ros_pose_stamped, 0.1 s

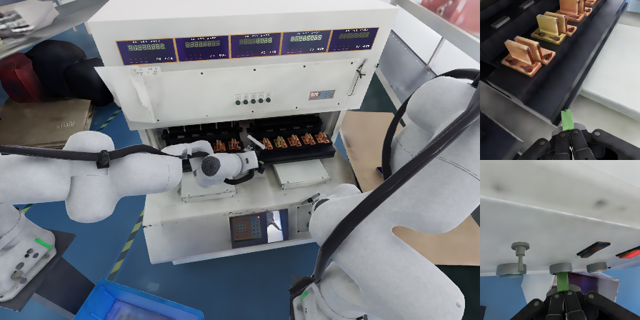R 372 -532 -149, 41 -23 -88, 51 -75 43, 0. L 537 -223 11, 69 -44 -57, -54 -84 1, 0. Camera -229 -271 772, 71 13 -70, 18 -98 0
right_pose: {position: {x: 0.3716, y: -0.5320, z: -0.1485}, orientation: {x: 0.921, y: 0.307, z: 0.162, w: 0.179}}
right_gripper: {position: 0.0000}
left_pose: {position: {x: 0.5368, y: -0.2233, z: 0.0112}, orientation: {x: 0.852, y: -0.246, z: 0.444, w: 0.132}}
left_gripper: {position: 0.0000}

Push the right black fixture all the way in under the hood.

right_pose: {position: {x: 0.3769, y: -0.5299, z: -0.1495}, orientation: {x: 0.920, y: 0.308, z: 0.165, w: 0.179}}
right_gripper: {position: 0.0001}
left_pose: {position: {x: 0.5488, y: -0.2164, z: 0.0082}, orientation: {x: 0.853, y: -0.245, z: 0.443, w: 0.126}}
